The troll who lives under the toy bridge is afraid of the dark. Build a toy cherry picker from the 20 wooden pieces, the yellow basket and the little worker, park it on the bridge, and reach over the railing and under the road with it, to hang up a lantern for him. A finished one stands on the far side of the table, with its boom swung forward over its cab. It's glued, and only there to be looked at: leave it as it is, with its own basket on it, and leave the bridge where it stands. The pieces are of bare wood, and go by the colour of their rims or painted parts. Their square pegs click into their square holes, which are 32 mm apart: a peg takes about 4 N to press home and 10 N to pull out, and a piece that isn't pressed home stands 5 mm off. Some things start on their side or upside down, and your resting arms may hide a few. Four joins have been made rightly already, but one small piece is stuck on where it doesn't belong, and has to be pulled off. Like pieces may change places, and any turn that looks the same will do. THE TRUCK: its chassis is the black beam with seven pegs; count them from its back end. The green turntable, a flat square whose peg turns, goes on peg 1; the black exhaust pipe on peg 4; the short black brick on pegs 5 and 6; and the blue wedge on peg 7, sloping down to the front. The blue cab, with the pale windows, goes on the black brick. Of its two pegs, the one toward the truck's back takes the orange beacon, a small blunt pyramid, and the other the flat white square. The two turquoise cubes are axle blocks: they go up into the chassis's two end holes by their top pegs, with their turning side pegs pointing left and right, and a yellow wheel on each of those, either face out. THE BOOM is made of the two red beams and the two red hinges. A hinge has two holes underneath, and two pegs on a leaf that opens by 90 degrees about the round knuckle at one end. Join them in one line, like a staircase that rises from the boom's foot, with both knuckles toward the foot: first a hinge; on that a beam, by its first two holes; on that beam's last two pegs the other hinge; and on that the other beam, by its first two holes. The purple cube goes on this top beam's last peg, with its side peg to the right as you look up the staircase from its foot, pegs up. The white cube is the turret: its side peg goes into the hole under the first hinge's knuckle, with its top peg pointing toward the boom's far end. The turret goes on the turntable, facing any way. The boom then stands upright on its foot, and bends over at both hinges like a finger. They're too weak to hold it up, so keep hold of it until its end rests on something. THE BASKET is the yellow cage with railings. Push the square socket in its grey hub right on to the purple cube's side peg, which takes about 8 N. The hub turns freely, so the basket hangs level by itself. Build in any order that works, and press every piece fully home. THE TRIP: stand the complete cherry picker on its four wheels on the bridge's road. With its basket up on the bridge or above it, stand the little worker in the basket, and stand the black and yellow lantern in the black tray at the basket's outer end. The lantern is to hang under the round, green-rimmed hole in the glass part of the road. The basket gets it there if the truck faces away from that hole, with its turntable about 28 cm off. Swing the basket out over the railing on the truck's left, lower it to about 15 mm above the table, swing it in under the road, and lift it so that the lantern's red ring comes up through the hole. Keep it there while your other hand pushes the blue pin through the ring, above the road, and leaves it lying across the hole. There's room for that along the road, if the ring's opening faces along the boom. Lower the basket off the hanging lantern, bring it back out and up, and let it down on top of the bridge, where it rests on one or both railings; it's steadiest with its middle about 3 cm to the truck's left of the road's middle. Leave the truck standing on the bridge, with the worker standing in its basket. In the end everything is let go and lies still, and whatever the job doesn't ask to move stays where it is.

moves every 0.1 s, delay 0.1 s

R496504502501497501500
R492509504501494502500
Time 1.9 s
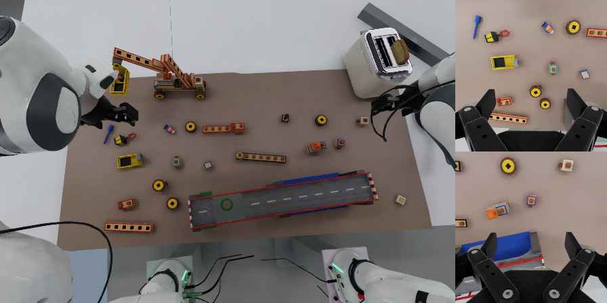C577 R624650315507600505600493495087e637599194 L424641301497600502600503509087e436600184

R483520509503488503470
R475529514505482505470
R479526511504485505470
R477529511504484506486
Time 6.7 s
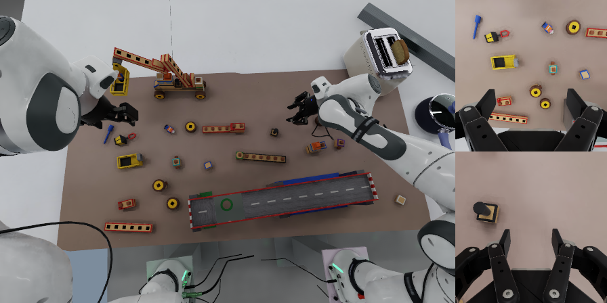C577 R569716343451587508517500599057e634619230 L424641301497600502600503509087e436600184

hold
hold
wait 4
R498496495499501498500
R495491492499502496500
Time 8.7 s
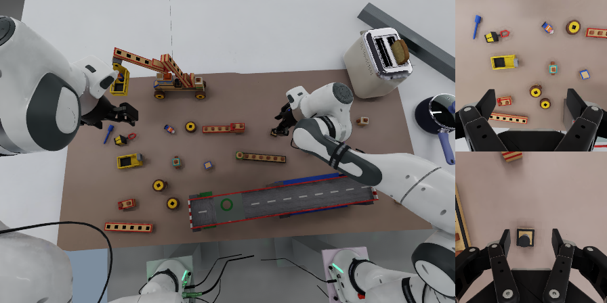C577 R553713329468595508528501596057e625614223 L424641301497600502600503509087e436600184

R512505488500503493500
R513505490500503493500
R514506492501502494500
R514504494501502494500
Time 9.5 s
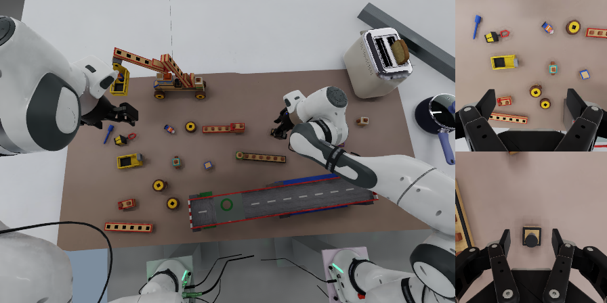C577 R553716327471595507529502596057e624614223 L424641301497600502600503509087e436600184

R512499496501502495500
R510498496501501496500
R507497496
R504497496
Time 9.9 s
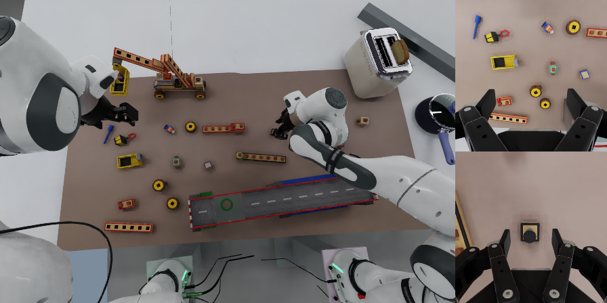C577 R555717326474596508530500595057e624614222 L424641301497600502600503509087e436600184

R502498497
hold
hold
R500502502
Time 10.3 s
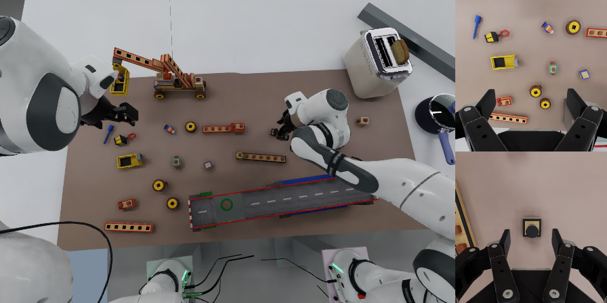C577 R556716325475597508530499595057e624612220 L424641301497600502600503509087e436600184

R499502502
R499501502
R499501502
R499501502
R499501502
R499501502
R499501502
R499501502
R499501502
R499501502
R499501502
R499501502
R499505502
R499509503
R498516503
R499523503
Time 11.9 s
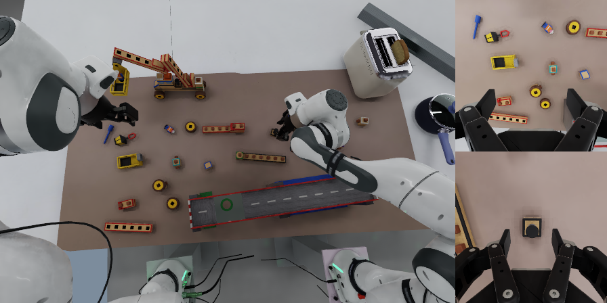C577 R556717325476597508530500595057e624613221 L424641301497600502600503509087e436600184

R499526502
R499526501
R499520500
R500516499
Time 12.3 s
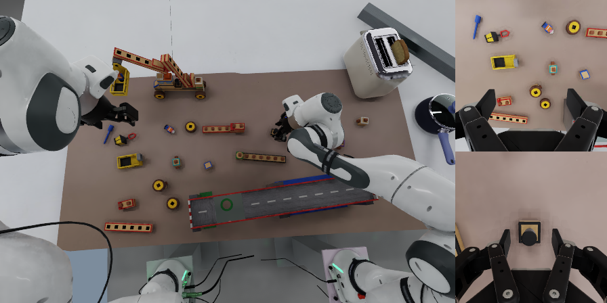C577 R556724326475597508531500595057e623615224 L424641301497600502600503509087e436600184

R500512498
R500510498
R500508497
R500507497
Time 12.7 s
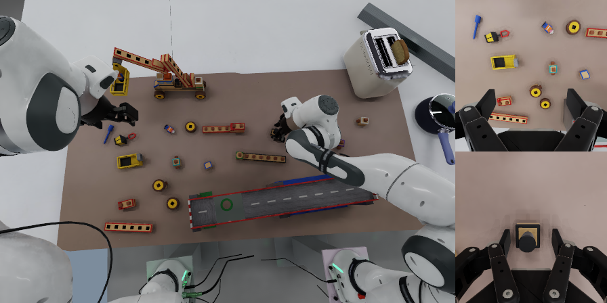C577 R556729327475597508531500595057e622617226 L424641301497600502600503509087e436600184

R500507496
R500508496
R500508496
R500507496
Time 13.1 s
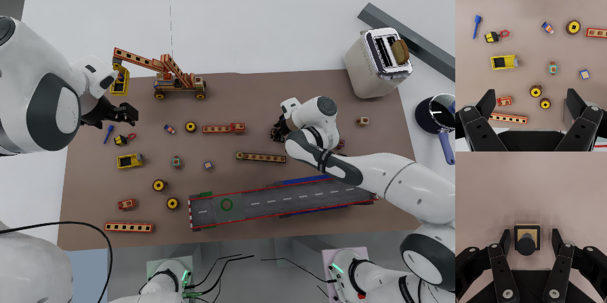C577 R556731327475597508531500595057e622618227 L424641301497600502600503509087e436600184

R500505496
R500505495
R500505495
R500505495
R500505495
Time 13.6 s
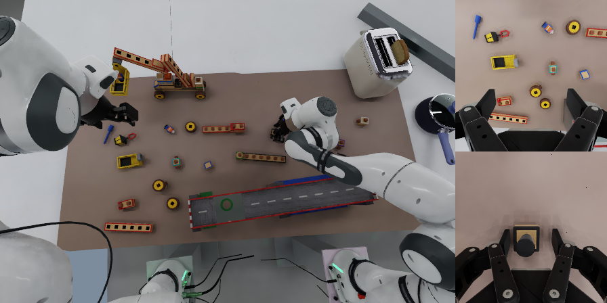C577 R555731327475597508531500595057e622618227 L424641301497600502600503509087e436600184

R501505495
R501505495
R501505495
R501505495
R501505495
R501505495
R501505495
R501500495
R501495495
R501493495
R501491495
R501491495
R501491495
R501491496
R502491496
R502491496
R503493496
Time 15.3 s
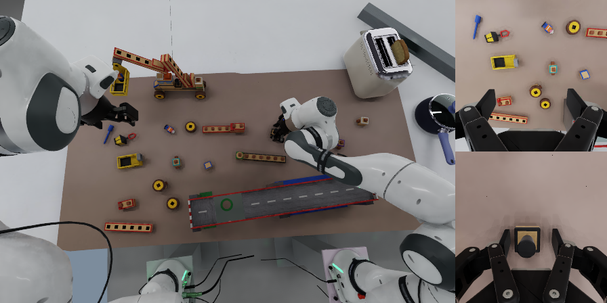C577 R555731327475596509530499595057e622618227 L424641301497600502600503509087e436600184

R503496495
R502499496
R502501497
R501501499
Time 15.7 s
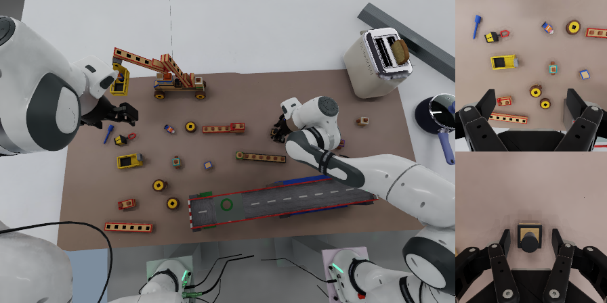C577 R555729326475597508530499595057e622617226 L424641301497600502600503509087e436600184

hold
hold
hold
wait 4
R500500501500501500460
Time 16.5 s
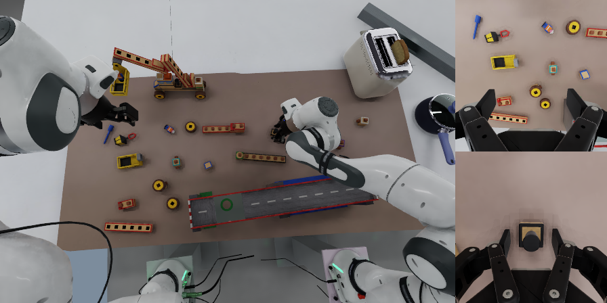C577 R556729326476597508530500595057e623616225 L424641301497600502600503509087e436600184

R500500501500501500460
R500500501500501500460
R500500501500501500460
R500500501500501500469
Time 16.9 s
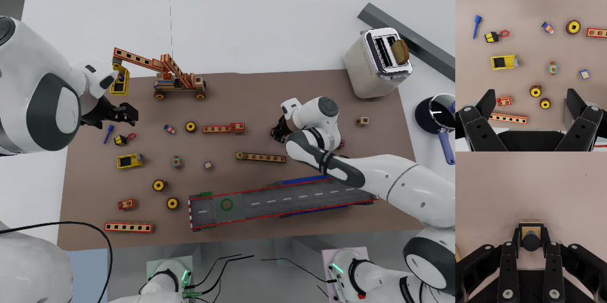C577 R556729326476597508530500595031e623616225 L424641301497600502600503509087e436600184

R499500501500501500469
R499500501500501500469
hold
hold
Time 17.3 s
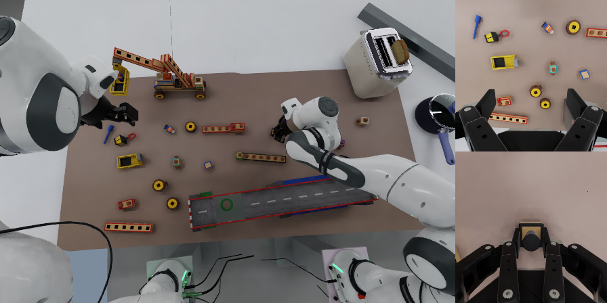C577 R556729326476597508531500595031e623616225 L424641301497600502600503509087e436600184

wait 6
R499495501
R499490501
R497481496500498500490
R494473489
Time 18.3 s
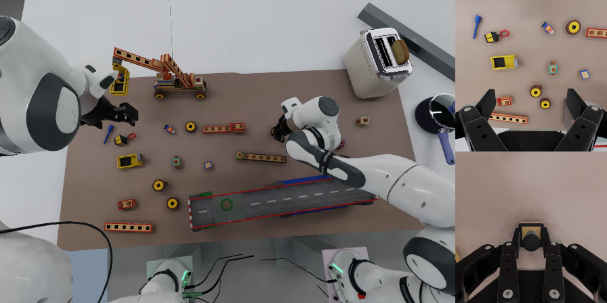C577 R556728326475597509531499595031e623616225 L424641301497600502600503509087e436600184

R488471476499495500490
R483473465499492500490
R485480464499493500490
R485487459500492499490
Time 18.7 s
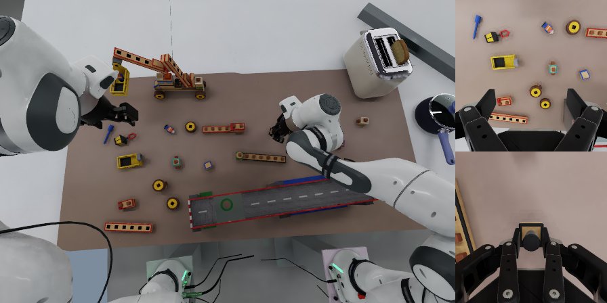C577 R552721324475596508528499596031e623614222 L424641301497600502600503509087e436600184

R486490455500491499490
R486492455499491499490
R486493454499490500490
R488495457500490500490
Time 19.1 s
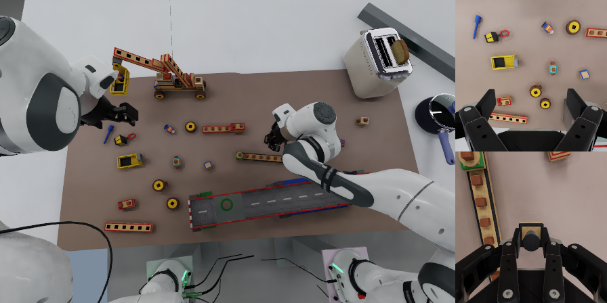C577 R545716312475597506520499598031e622610216 L424641301497600502600503509087e436600184

R490497461500491500490
R493498467500493501490
R495502473500494501490
R496506479500495501490
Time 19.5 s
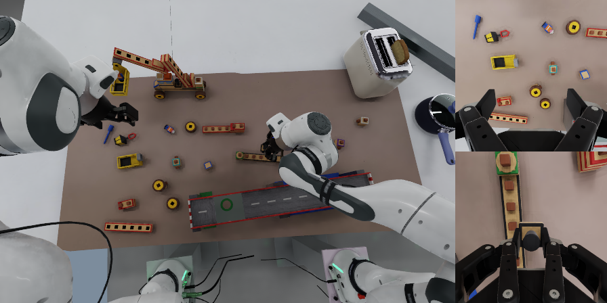C577 R541715303476597504513499599031e622607212 L424641301497600502600503509087e436600184

R497508483500496502490
R496508485500496502490
R496507487500496502490
R497508489500497502490
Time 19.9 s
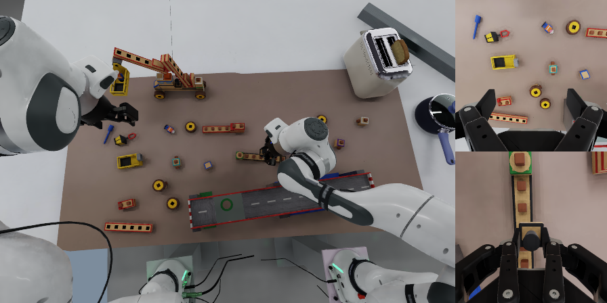C577 R540717299476597503511500599031e622607210 L424641301497600502600503509087e436600184

R498509492500498503490
R499510494500498503490
R498508495500498503490
R498506496500498503490
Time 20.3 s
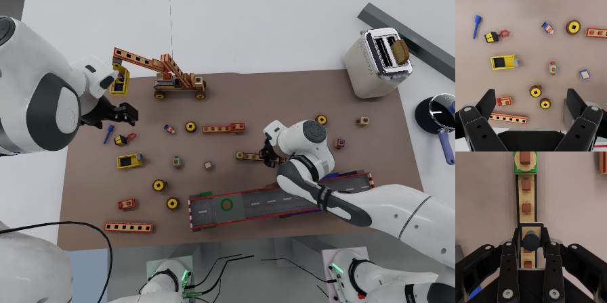C577 R539719297477597503510500600031e622607210 L424641301497600502600503509087e436600184

R497505497500498503490
R497504497500498503490
R497504497500498503490
R497504497500499503490
R498504497
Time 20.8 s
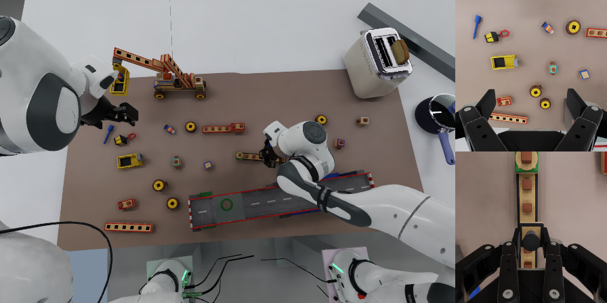C577 R539719297476597503509499600031e622607210 L424641301497600502600503509087e436600184

R498502497
R499501498
hold
hold
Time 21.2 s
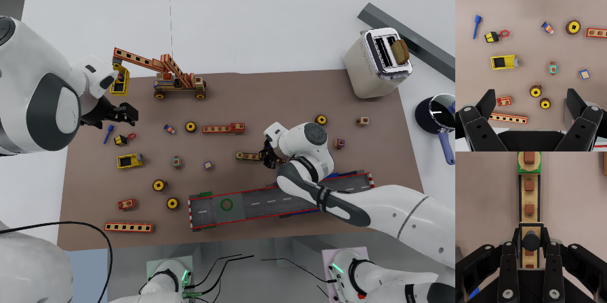C577 R539720297474597503508500600031e622607210 L424641301497600502600503509087e436600184

hold
R500500499
R500502498
R500503499
R500503499
R500503499
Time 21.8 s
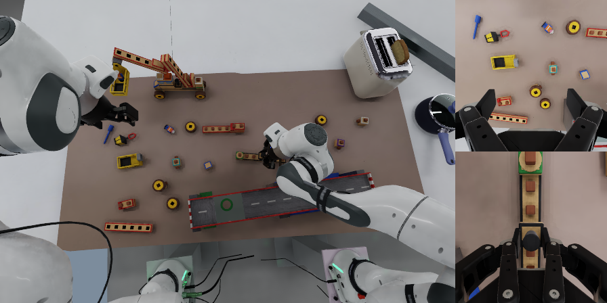C577 R539721296474597503508500600031e622607210 L424641301497600502600503509087e436600184

R500503500
R500502500
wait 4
R499502501
R499503501
R499503501
R499503501
R499503501
R499503501
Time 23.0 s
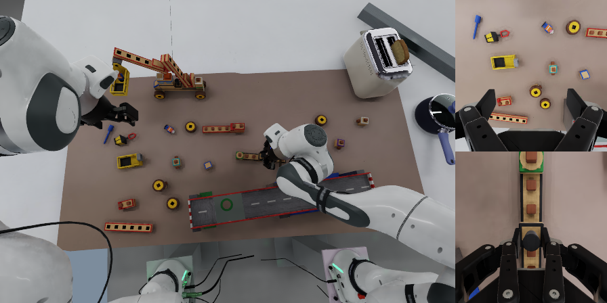C577 R539722296474597503508499600031e622607210 L424641301497600502600503509087e436600184

R499503501
R499503501
R499502501
R500501500
hold
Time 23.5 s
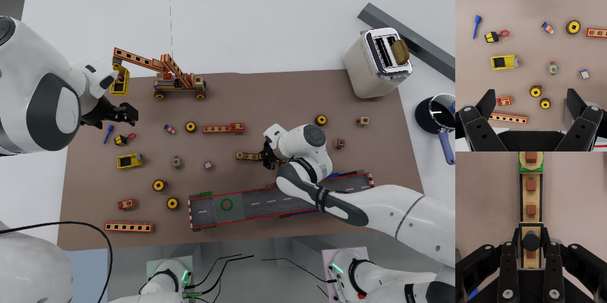C577 R539722296474596503509500600031e622607211 L424641301497600502600503509087e436600184

R500500500
R501501500
hold
R501502500
R501503499
R501503499
R501503499
R501502499
R502501499
